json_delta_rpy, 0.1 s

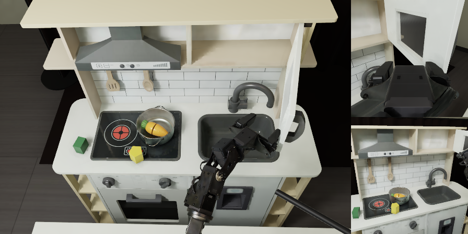R 183 -149 289, 70 -71 -9, -71 -70 1, 51. Camera -200 12 830, 61 3 -79, -2 -100 -5

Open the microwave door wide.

{"arm": {"position": {"x": -2.9, "y": -6.8, "z": 0.5}, "rotation": {"roll": -0.1, "pitch": 0.2, "yaw": -0.7}, "grip": 1.00}}
